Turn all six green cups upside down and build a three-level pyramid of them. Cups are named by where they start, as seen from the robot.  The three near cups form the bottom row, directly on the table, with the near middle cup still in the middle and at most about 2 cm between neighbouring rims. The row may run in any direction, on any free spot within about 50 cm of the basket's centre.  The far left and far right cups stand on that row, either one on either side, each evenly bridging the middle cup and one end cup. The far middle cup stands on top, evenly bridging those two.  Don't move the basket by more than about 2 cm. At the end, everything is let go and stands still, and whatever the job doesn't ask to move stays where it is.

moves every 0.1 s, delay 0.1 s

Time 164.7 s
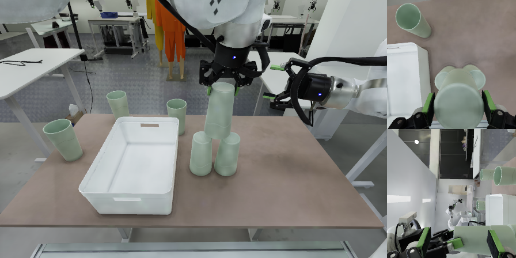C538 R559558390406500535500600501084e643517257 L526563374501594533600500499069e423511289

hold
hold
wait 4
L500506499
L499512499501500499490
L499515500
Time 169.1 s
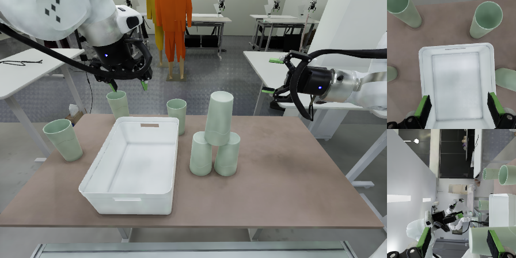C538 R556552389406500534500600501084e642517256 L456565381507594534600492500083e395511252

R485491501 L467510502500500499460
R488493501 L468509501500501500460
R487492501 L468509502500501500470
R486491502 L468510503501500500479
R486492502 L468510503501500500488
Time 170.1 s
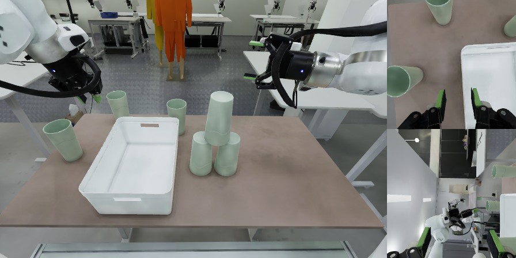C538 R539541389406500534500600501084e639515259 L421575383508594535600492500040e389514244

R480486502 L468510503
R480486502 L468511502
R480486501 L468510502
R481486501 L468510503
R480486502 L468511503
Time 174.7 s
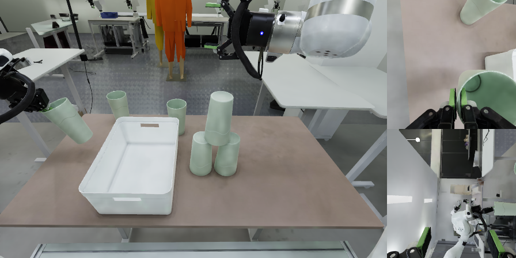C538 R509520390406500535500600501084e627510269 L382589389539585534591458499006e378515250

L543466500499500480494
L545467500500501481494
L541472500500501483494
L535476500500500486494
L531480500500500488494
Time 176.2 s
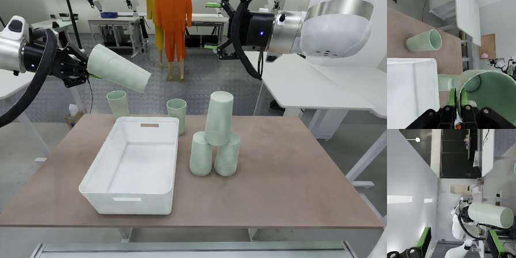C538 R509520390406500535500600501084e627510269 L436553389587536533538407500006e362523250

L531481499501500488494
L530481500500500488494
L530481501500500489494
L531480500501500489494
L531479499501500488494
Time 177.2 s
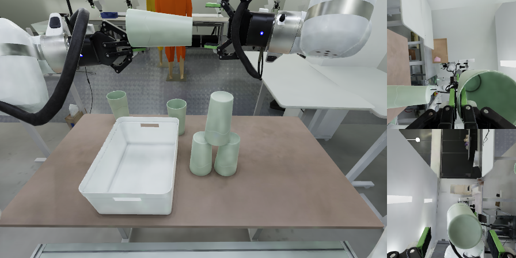C538 R509520390406500535500600501084e627510269 L471531389594495533494400500006e352526268

L502495500
hold
L499499499
L500499498
L500498499
L500498499
L500498499
L500499499
L500499499
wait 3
R492499499
R484498498
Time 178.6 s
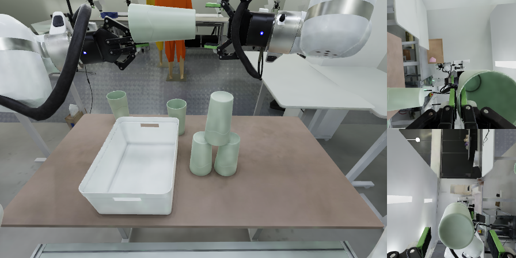C538 R509520390406500534500600501084e626510269 L472530390594492533491400500006e352526270

R478498500
R477499502499501499500
R482499502
R486499501
R492500501500501500460
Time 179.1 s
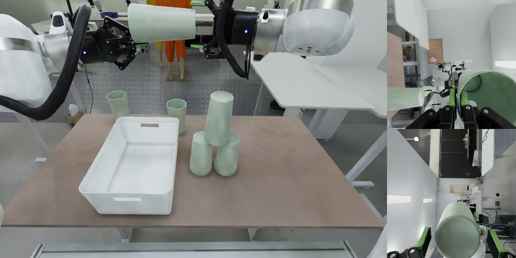C538 R499519389406500534501600500084e622509272 L472529390594492533491400500006e352526270

R495500502500501500460
R497500501500500500460
R499500501500500500460
R499501501500500500460 L500499499500500500534
R499501501500500500460 L499499499500500500534
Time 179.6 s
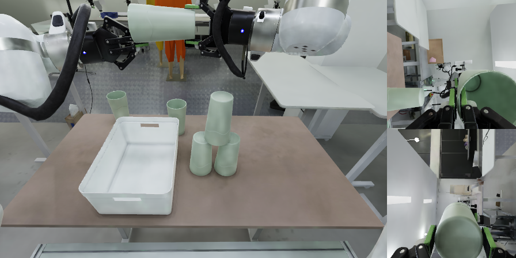C538 R497519389406500535500600500069e621508272 L472529390594492533491400500007e352526269

R512500499500500494460 L484501500500500502532
R525499497500500489490 L469504502500499503523
R535497494499500487490 L460503500500500504514
R523500494499500492490 L475503499500501503505
R521502496499500490490 L483509506500501507500
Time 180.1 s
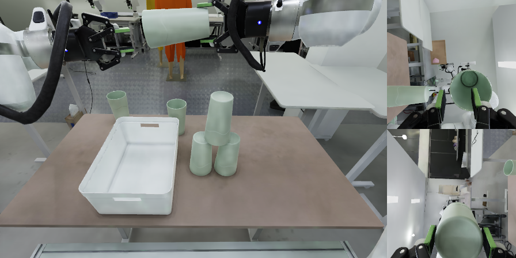C538 R507519388407512535513599501069e626510267 L460529390594495534495400500040e351527263

R526501498500500487490 L484513512500500511500
R535499496499500485490 L478515516499500513500
R536500495499499486490 L479514515499500512500
R533504498499500485490 L483517517500500511500
R533503499499500485490 L485517518500500511500
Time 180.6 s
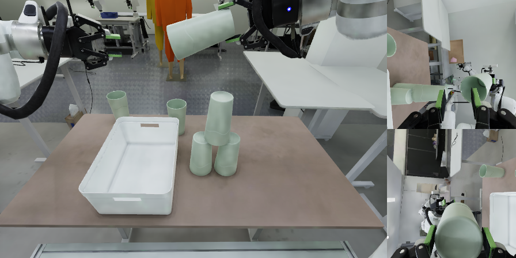C538 R523520387412533535536593501069e629512258 L451536396593513534514401500040e357523261

R533502498499501485490 L484517518500500511500
R534504499499501485490 L483516518500500511500
R533506500499501484490 L484517518500500511500
R533507499499500484490 L485518518499500511500
R533508499499500484490 L485517518499500512500
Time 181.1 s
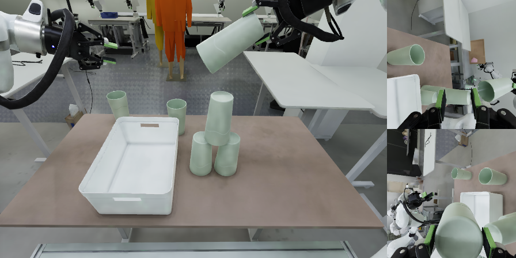C538 R541522386425556535560580501069e627513252 L443544405589532534534406500040e365518265

R533510499499501484490 L484517518500501512500
R531514498499501483490 L484517518500501511500
R529516497500501483490 L484517518500500511500
R526520496500501483490 L485517518500500512500
R525523496500501483490 L485517518500500512500
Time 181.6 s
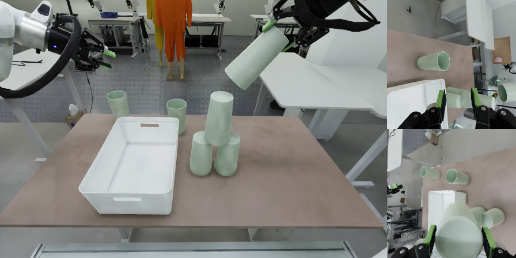C538 R557530385445576534581559500069e624513250 L435553413580550534553415500040e373513272

R521527495499501484490 L484517518500500512500
R518529495500501485490 L484517518500500512500
R513531494500501486490 L485517518500500511500
R510531493500501487490 L485517518500501511500
R506532494500501489490 L485517518500501512500
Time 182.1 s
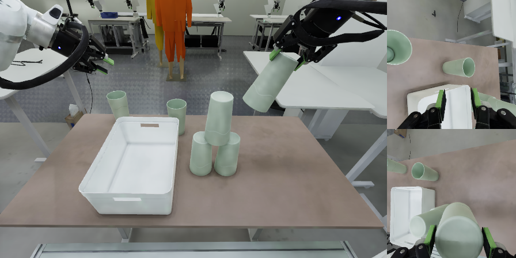C538 R566545382468589533594534500069e621513246 L427562422567566534570428500040e383510281

R503534495501501489490 L484518519500500513500
R501532495501501490490 L486517518500500511500
R500532494501501491490 L485517518500500511500
R499532494501501492490 L484517518501500511500
R498532495501501493490 L486516518501500511500
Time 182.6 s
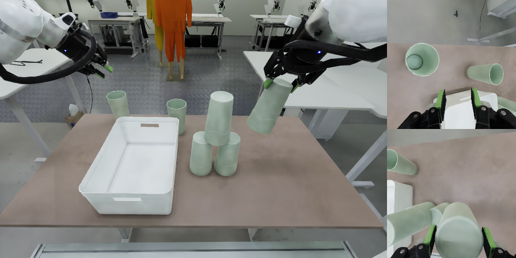C538 R567563378484593533599517500069e618514243 L419572431552579534584445500040e395510290

R497532496501501493490 L486518517500500511500
R498532497500501494490 L484518518500500512500
R497531497500501494490 L486517517500501511500
R496532498501500495490 L487517517501501511500
R496532498501501496490 L486519517501500511500
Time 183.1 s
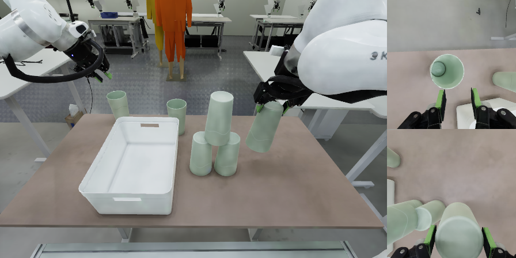C538 R565580375494594533600506500069e616514242 L412581440534588534593464499040e408512300

R498530498501501497490 L487518515500500510500
R499526500 L490517512500500510500
R499522501 L493514509500500509500
R499520501500501498490 L495514507501500508500
R499515502 L496512506501500506500
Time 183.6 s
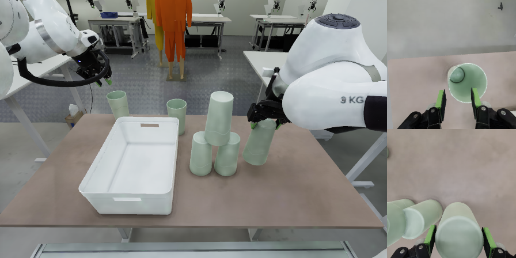C538 R564594373498594533600502500069e614513243 L407591446518592533598480500040e416516307

R499511502 L496509505501500505500
R501510502 L496507504500500504500
R501509501 L497506503500500504500
R500504502 L498503503
R500504502 L499503502
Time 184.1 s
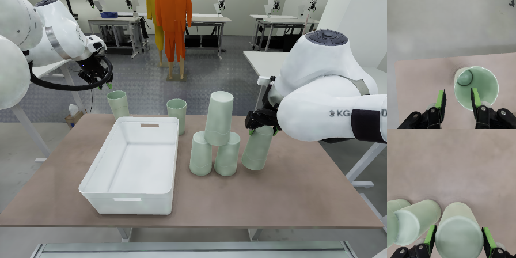C538 R564600373499594533600501500069e612513245 L405595447511593534599488500040e419517309

R500505502 L499504501500500502500
R500508502 L499507501500500503500
R500507502 L500506502501500503500
R501503502 L500503502
hold
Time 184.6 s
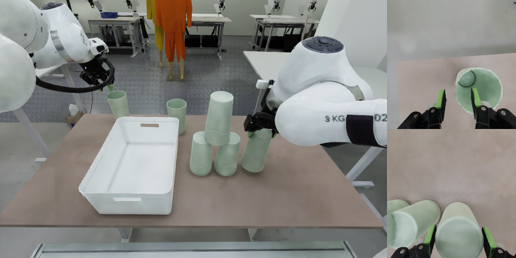C538 R563603373499594533600501500069e612512246 L405597448509594534600491500040e421518309

hold
hold
R499505501502500499490 L499507501
R497512501 L499515502
R497516501502500499490 L499523503
R499514502 L500525503500501500500
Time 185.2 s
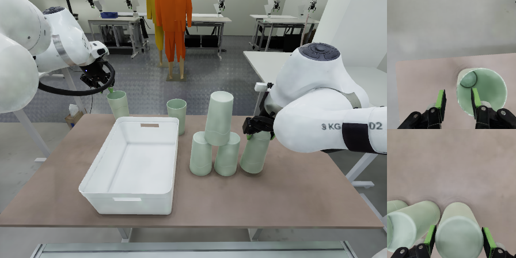C538 R563606373500594534600500500069e611512247 L405601448508594534600492500040e421518310

R500509502 L500521502
R500508500 L500517501
R500504501 L500510501501500500460
R500503501 L501506501501500500460
L500502501500500500464
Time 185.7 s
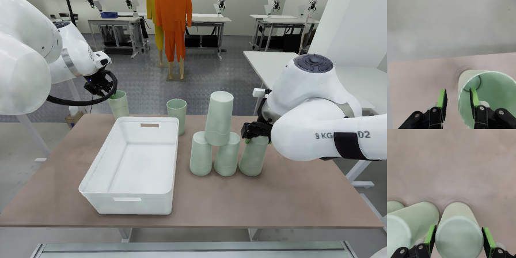C538 R563610374500594535600500500069e610511249 L404610448508594534600492499031e423520313

L500501501500500500474
R500500500500500500515 L500501501500500500483
R500500500500500500515 L501501501500501500492
R500499500500500500515 L500501501500501500494
R500499500500500500509 L500501500500500500494
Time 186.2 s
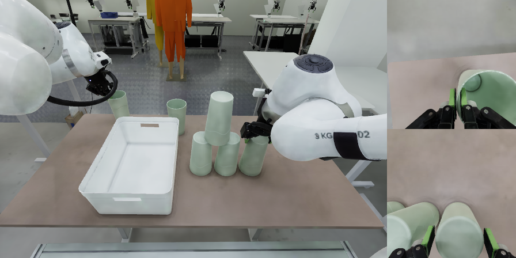C538 R562610374500594535600500500078e610511248 L405610448508594534600492499006e423520313

R500488500 L501491500500500498494
R500477500 L502481500500500496494
R499464499500500506500 L512469493500500489494
R497461499499500512500 L521466487500500484494
R494463502499499517500 L532468482500501482494
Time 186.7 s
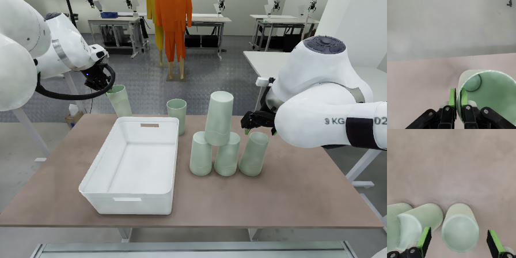C538 R562601375498593536600503499083e611513245 L406603448515593534599485500006e420519311

R491466505499499519500 L534472481500500482494
R487468509499499520500 L537474481500500482494
R486468510500499519500 L535472481500500482494
R482468511500499519500 L534472481500500482494
R481469512500499519500 L534472482500500482494
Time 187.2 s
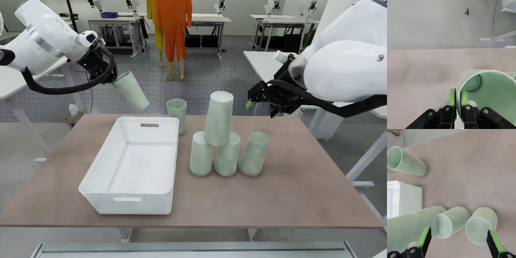C538 R556580379465586536592538499083e623514245 L426585437547581534586450500006e406511298

R481469514500498519500 L534473481500500482494
R480469515500498519500 L534472481500500482494
R479470515499499519500 L533471481500500482494
R478470516500499519500 L533472482501500482494
R477469516500499519500 L534472483501500482494
